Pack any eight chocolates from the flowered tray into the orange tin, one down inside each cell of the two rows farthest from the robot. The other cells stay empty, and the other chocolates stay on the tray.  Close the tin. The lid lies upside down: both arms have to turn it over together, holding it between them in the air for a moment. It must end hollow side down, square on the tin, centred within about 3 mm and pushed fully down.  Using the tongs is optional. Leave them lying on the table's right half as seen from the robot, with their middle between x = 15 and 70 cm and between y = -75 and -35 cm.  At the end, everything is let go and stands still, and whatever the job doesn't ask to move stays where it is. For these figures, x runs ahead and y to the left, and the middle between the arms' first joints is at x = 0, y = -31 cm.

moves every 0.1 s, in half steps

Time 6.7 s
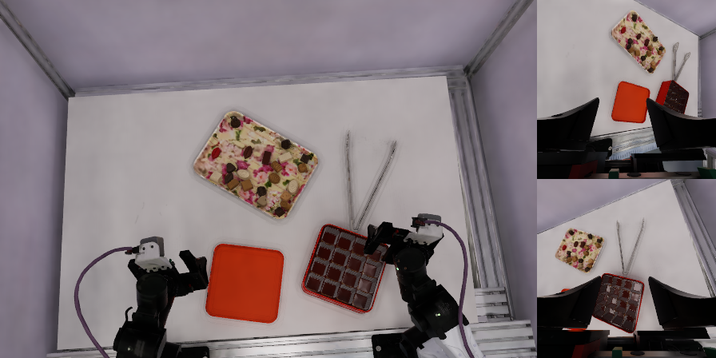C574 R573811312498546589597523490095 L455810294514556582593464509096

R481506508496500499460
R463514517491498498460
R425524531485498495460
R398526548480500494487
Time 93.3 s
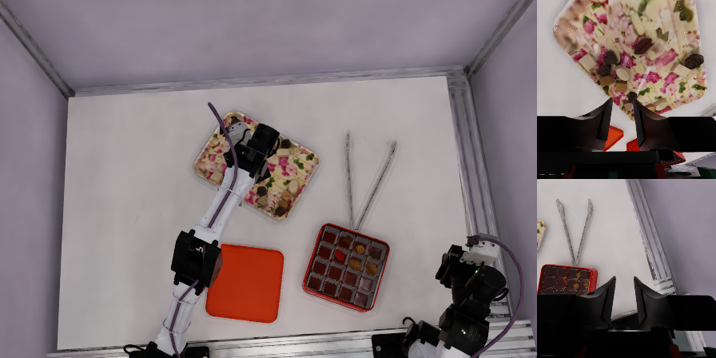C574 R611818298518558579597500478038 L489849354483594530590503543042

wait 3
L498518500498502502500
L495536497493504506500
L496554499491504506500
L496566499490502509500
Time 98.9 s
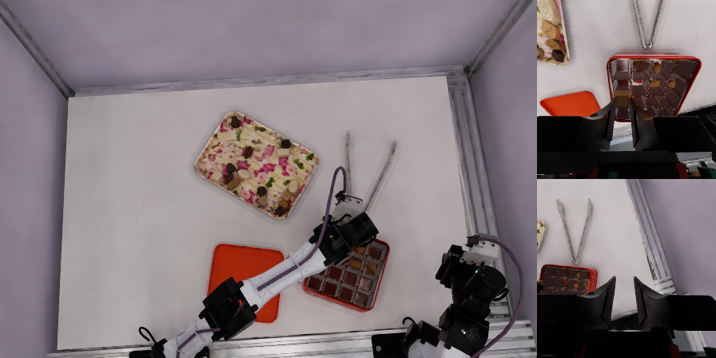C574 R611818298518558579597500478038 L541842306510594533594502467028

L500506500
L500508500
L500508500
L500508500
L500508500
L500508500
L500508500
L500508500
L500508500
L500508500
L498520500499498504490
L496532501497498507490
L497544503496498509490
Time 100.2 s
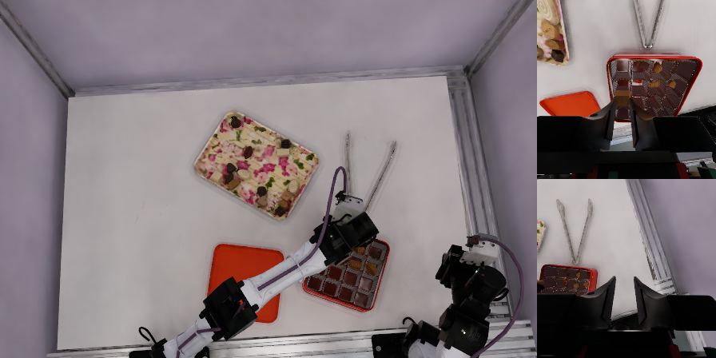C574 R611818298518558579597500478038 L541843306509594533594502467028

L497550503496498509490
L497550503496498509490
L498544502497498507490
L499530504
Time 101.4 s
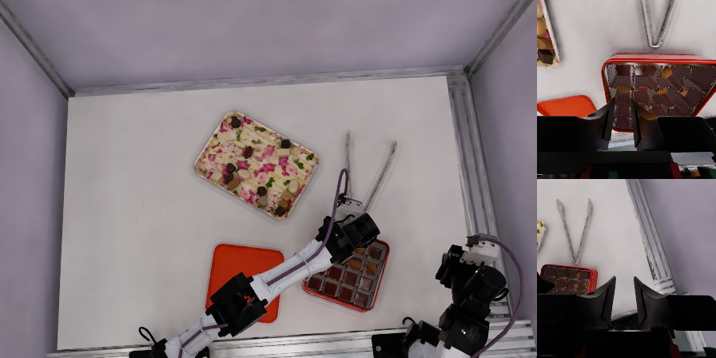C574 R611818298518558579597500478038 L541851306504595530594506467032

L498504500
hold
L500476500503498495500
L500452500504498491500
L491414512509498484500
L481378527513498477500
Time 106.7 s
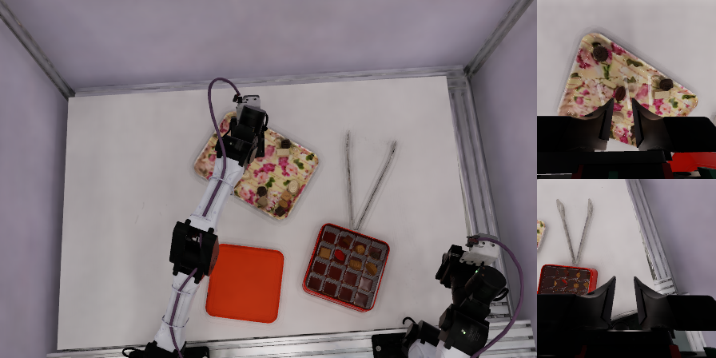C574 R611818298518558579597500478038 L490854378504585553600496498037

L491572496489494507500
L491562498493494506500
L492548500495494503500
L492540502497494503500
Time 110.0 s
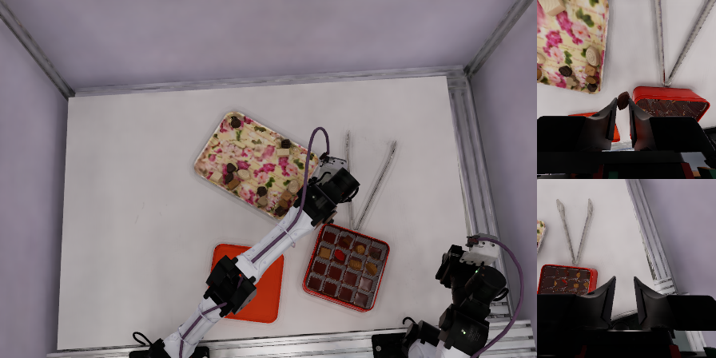C574 R611818298518558579597500478038 L536843328508593536595503470025

L579464398505508493490
L546492438505502495490
L518510471505498497490
L503496495507496494490
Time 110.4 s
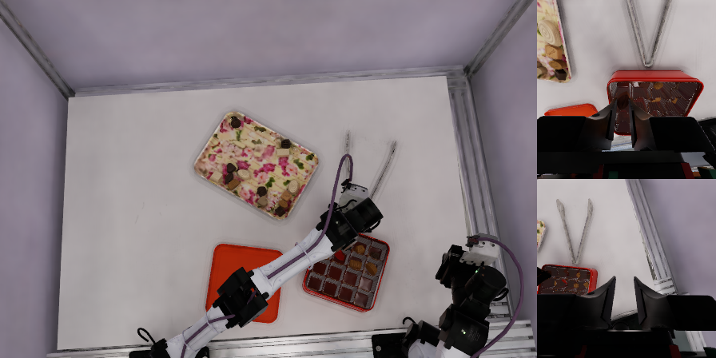C574 R611818298518558579597500478038 L544849315507594533594505465025

L503468514512496489490
L510446516513496485490
L508440517513498485490
L503440514511498487490
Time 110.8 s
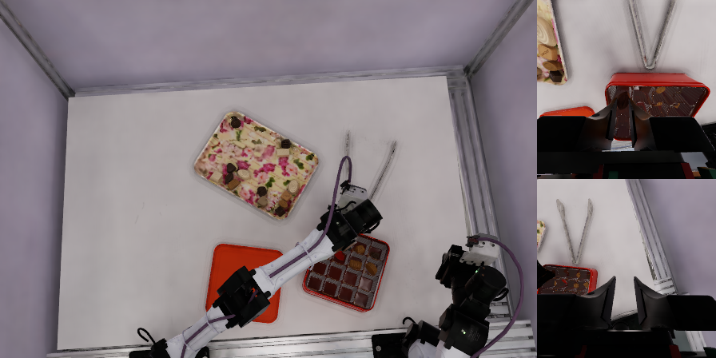C574 R611818298518558579597500478038 L544851315507594533594505466025

L501442512512498489490
L500442510510498490490
L500446510510498490490
L502460508506498492490
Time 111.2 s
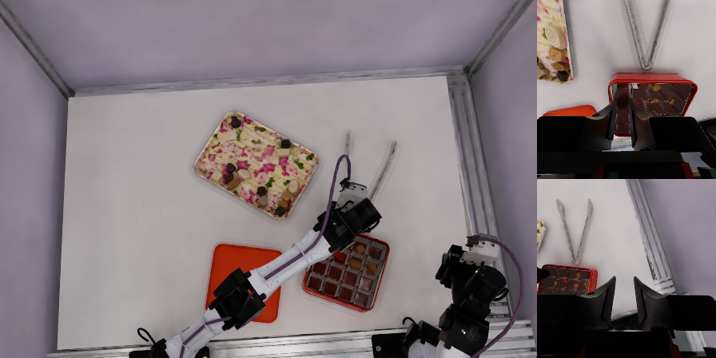C574 R611818298518558579597500478038 L545844316511592537594502467025

L501482504
hold
L502514498
L502512498
L502512498
L502512498
L500512498
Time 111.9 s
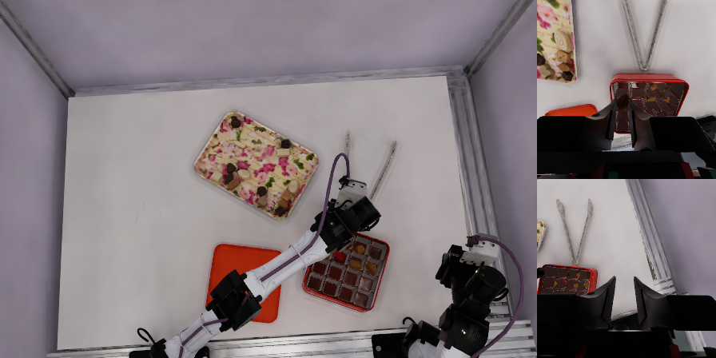C574 R611818298518558579597500478038 L545841317513591539595501468025

L500514498
L499514496
L499514496
L499510496
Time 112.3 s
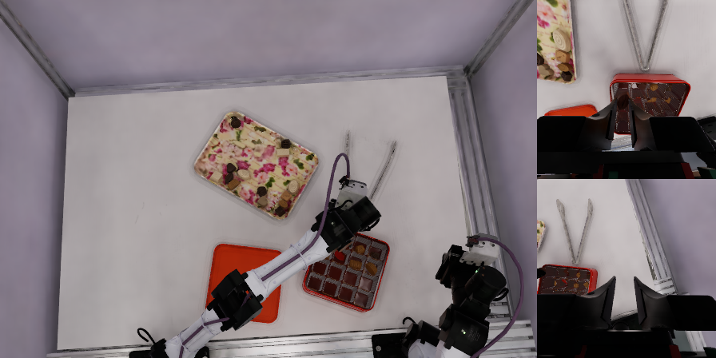C574 R611818298518558579597500478038 L545843317512592539595501468025

L500504498
hold
hold
hold
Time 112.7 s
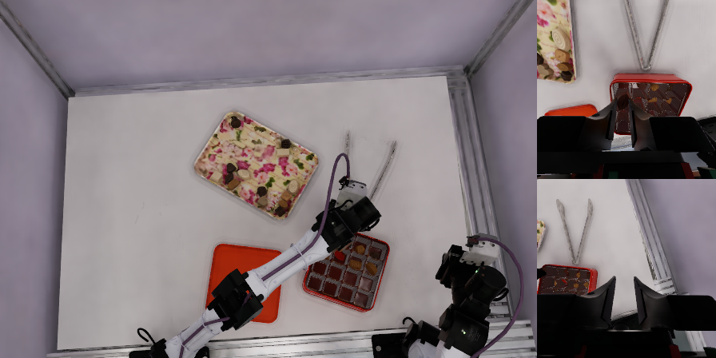C574 R611818298518558579597500478038 L544843317511592538595502468025

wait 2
L503502503502504502490
L504502509504506501490
L502512508503506503490
L502520508503506503490
L502534508501504506490
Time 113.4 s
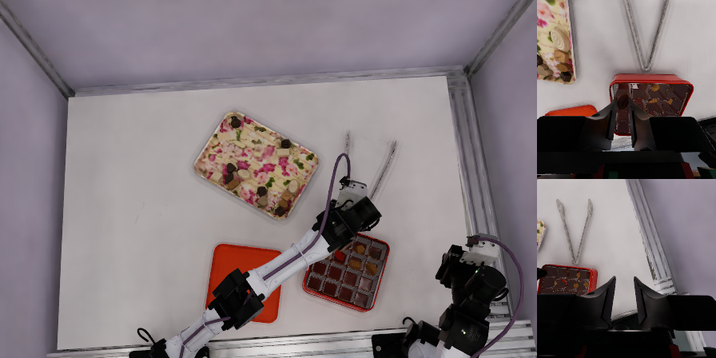C574 R611818298518558579597500478038 L545844317511592538594502467025

L502546508500504508490
L501554506498504509490
L501556506498504509490
L502536508501504506490
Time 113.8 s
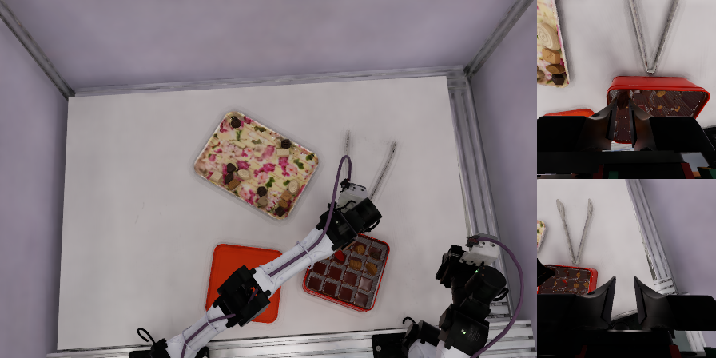C574 R611818298518558579597500478038 L544852317507593535594506467025

L504514507
L504502507504504499514
L502502508
L502502508
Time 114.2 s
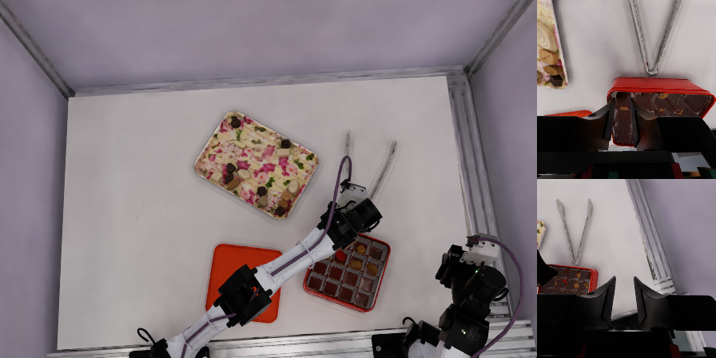C574 R611818298518558579597500478038 L544853317506593535594506467031

L503502505504504499496
L503502505
L501502504
L498478502503500497500
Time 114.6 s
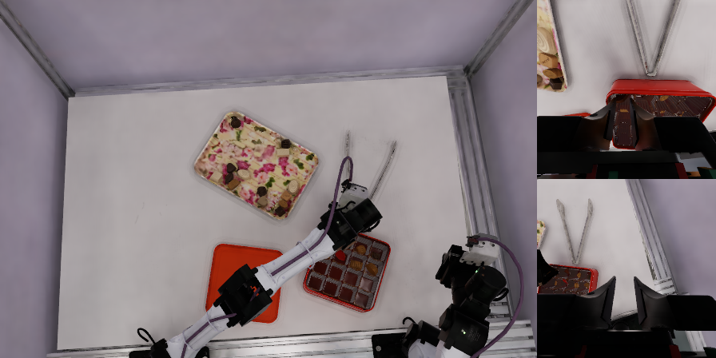C574 R611818298518558579597500478038 L545854318507593536594506465028

L500454500505500493500
L497408495507500486500
L494368491512498481500
L457356454504492483500
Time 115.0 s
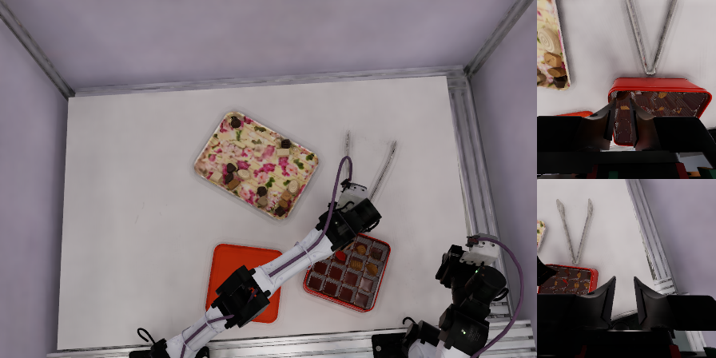C574 R611818298518558579597500478038 L544849318510592538594505465028

L422362419497484486500
L386408386487476495500
L500500500500500500500
L500500500500500500500
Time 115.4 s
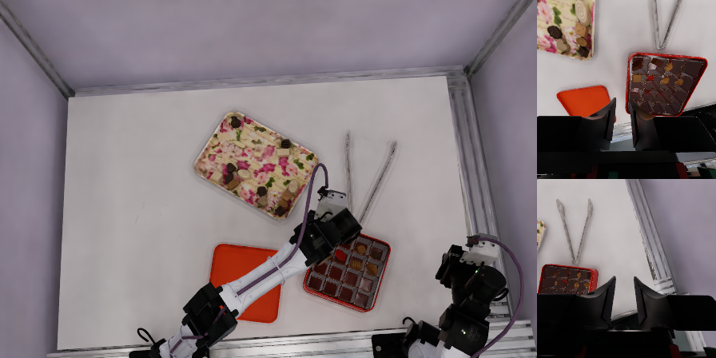C574 R611818298518558579597500478038 L535834310511591539595501470028

L527516519
L480520484494500508500
L485486489
L494472493
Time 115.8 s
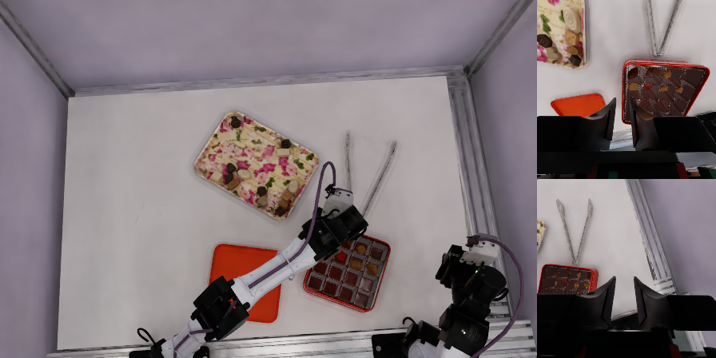C574 R611818298518558579597500478038 L536841311509592538595503469028

L494472493
L494472493
L495472495
L497474497
L500478498
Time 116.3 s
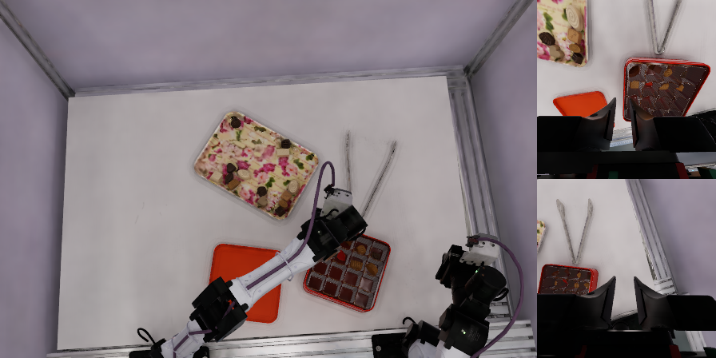C574 R611818298518558579597500478038 L535839310509592537595504469028

L502484500
L502494500
hold
L502506500
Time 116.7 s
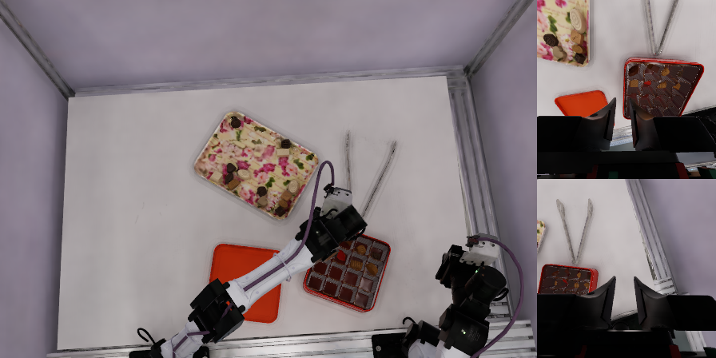C574 R611818298518558579597500478038 L535836310510592538595503469028

L502506500
L488506484498496500500
L475506471494494501500
L447506440488486503500
L430504417486482501500
L410510391482476500500
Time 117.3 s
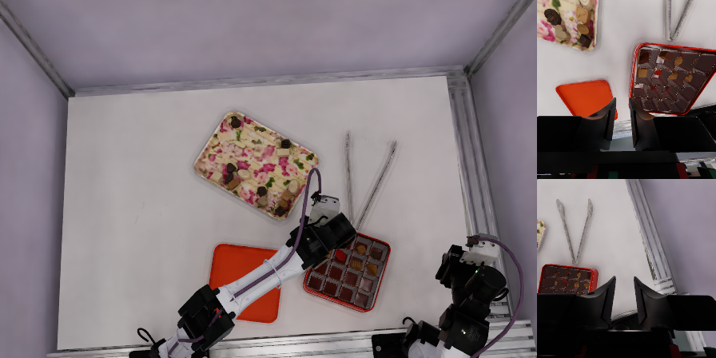C574 R611818298518558579597500478038 L527836305506593535596504473028

L402516377479472499500
L422548393481474498500
L445578418483476498500
L477590452487484499500
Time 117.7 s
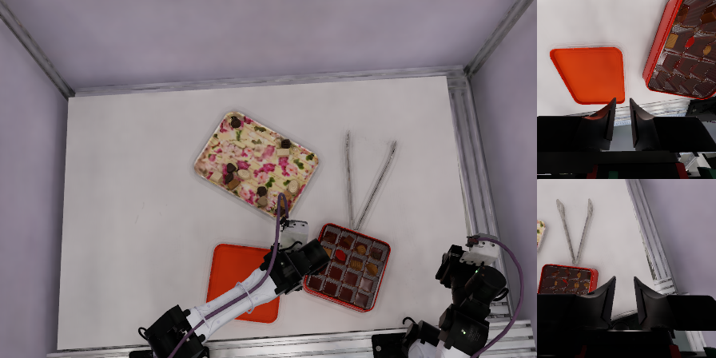C574 R611818298518558579597500478038 L512838288502596528599503484028

L496592474492488500500
L512560489495494497500
L516540496
L511532493
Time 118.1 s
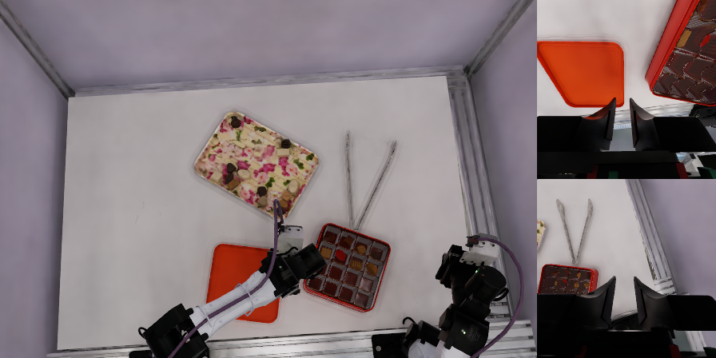C574 R611818298518558579597500478038 L511845286503596527599500488028

L504532491
L500532490495498505500
L497534488495498505500
L495532489495498505500
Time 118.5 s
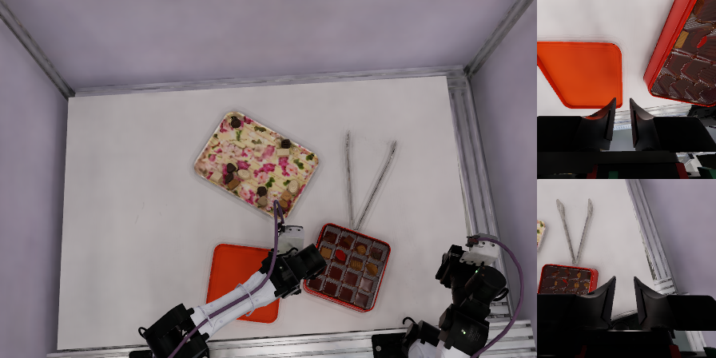C574 R611818298518558579597500478038 L512846285503596527599500488028

L496528491495500505500
L499516496
L502504500
hold
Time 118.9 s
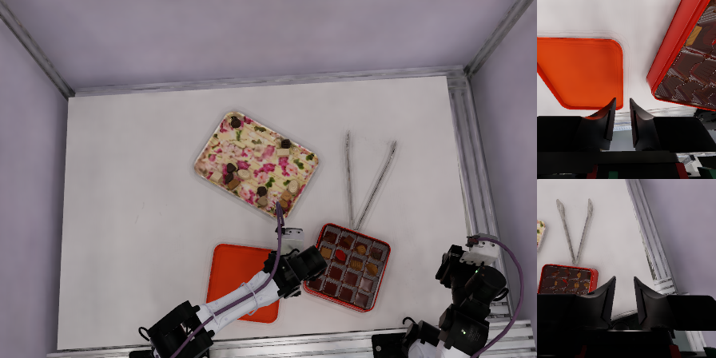C574 R611818298518558579597500478038 L511849285501597525599502488028

hold
hold
L496516501499500506494
L492534502496500511494
L492552502493498516495
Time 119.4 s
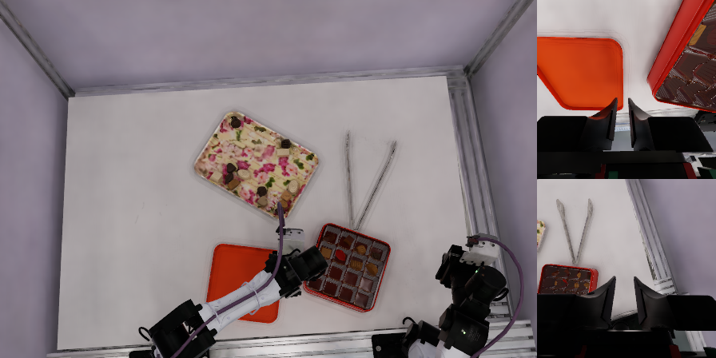C574 R611818298518558579597500478038 L511852284499597523599504488023

L490562502494498518500
L493556504495498515500
L495548507499498513500
L497540507500498510500
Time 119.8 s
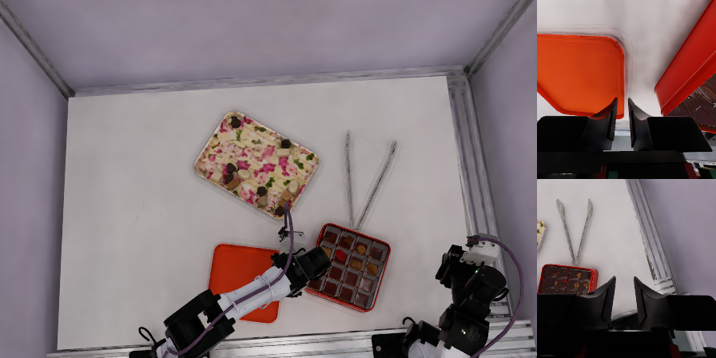C574 R611818298518558579597500478038 L510860284492598519599510488023

L498538509500498510500
L496524509502500508500
L496512509
L496510509
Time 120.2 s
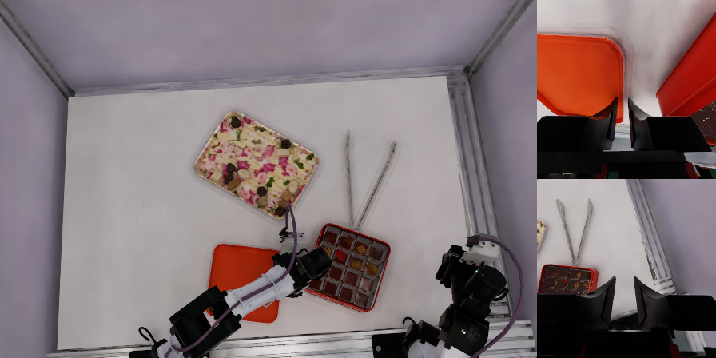C574 R611818298518558579597500478038 L510864283490598517599512488022

L496510509
L496510509
L496510509
L496510509
L496510509
L496508509503500503478
L496506509503500503478
L494504508503500503487
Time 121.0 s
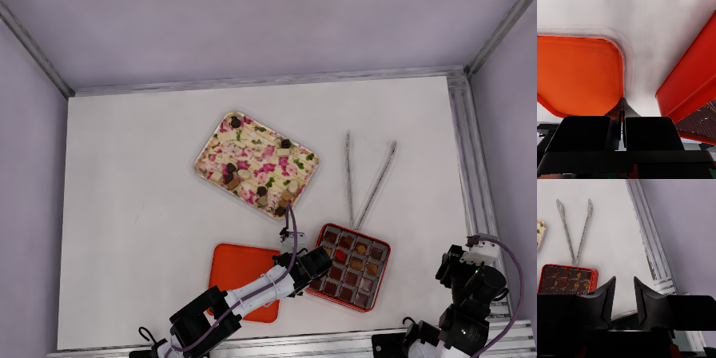C574 R611818298518558579597500478038 L511864284490598518599512488003

L495506507
L495484507506500499500
L495464507507500496500
L496426511510492481498
L499388515512484464498
L503346522514470444498
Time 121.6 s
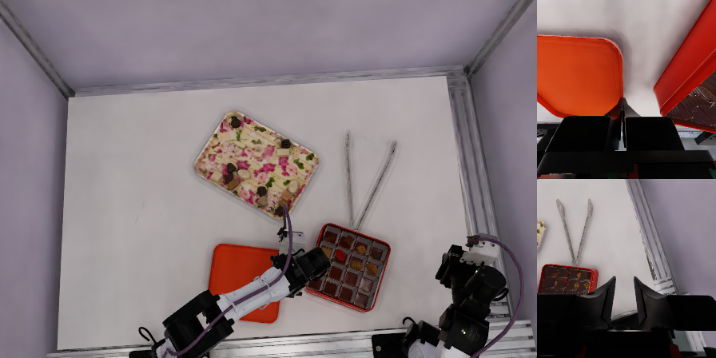C574 R611818298518558579597500478038 L511857284497598520599505491003

L509322529514460427498
R478494503507492503529 L511328541511452420498
R456488506514482507529 L514344544506452419498
R418478508525466513521 L526364560504452419498
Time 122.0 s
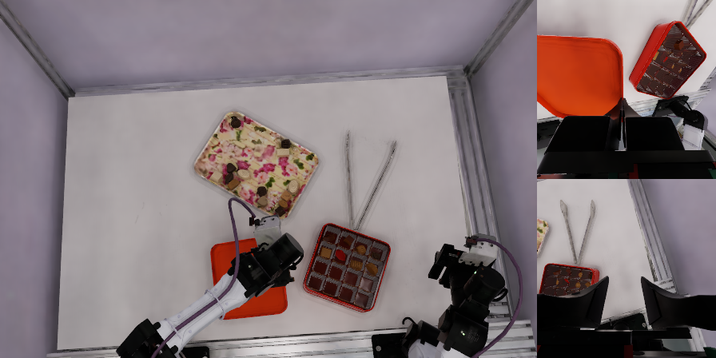C574 R608817298515556581598501481066 L512833290526591531594468513003

R384474514533452519500 L534372576506454417498
R362468517540444524500 L542374595507454412498
R355462519543440527500 L547370608510454409498
R357462520544442531500 L551362618514454407498
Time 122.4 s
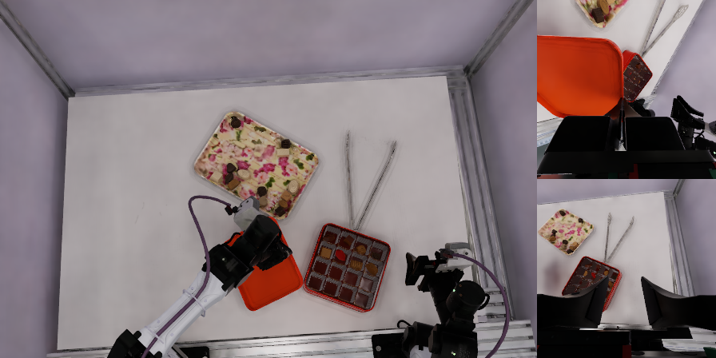C574 R589813299485539591599510512066 L515821304546578541571439535003

R361456521546444531500 L554352621517454404498
R363448521548446532500 L555346623521454401498
R368438524550448532500 L551342624521452401498
R379434527550456530500 L545350617520456407498
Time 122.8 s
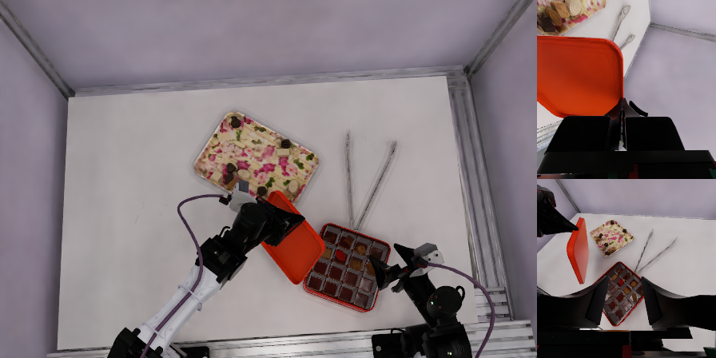C574 R566810300450519585586517547066 L522807320560554558532416545003

R386430532550460530500 L537362610520460416498
R407436542540474524500 L523380591519468430498
R427442549531484520500 L511390575518472443498
R444446554524496517500 L501404551517480459498
